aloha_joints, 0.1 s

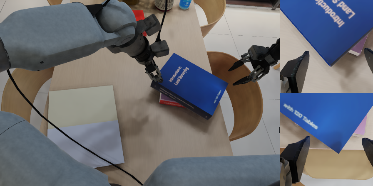R joints -113 -25 75 95 50 -14 -69, 440 -234 133, 1 50 -87, 100 -1 0, 64. L joints -56 -41 89 -109 -80 40 29, 450 49 129, 13 -48 -87, -96 -27 1, 63. Camera 11 199 718, 52 -12 -85, -6 -99 10
[-0.971, -0.709, 1.561, -1.901, -1.390, 0.700, 0.500, 0.63, -1.976, -0.432, 1.307, 1.656, 0.880, -0.241, -1.206, 0.63]

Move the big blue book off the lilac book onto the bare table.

[-0.970, -0.708, 1.564, -1.900, -1.390, 0.698, 0.499, 0.62, -1.978, -0.432, 1.305, 1.656, 0.878, -0.241, -1.205, 0.63]
